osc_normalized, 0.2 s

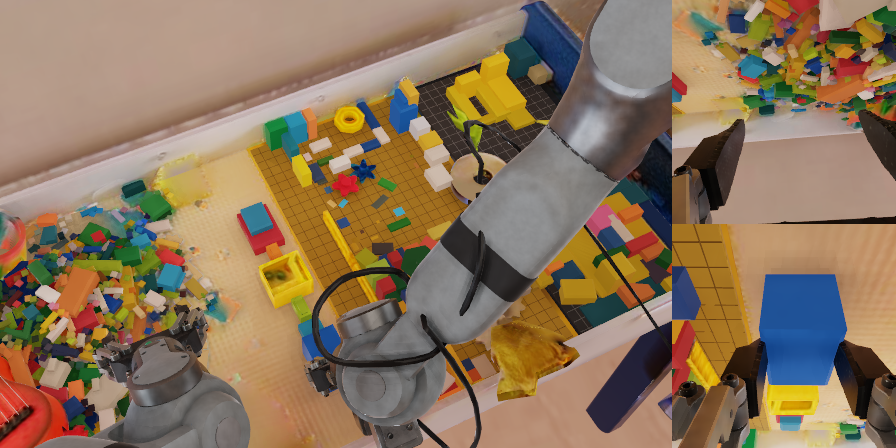R 432 33 43, 49 1 -87, -2 100 0, 42. L 528 225 135, 76 2 -65, -2 100 1, 71. Camera 65 198 952, 50 -23 -83, -42 -91 0

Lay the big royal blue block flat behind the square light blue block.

[0.010, -0.006, -0.012, -0.004, -0.001, -0.003, 1.00, -0.024, -0.033, 0.090, -0.170, 0.023, 0.082, -0.36]
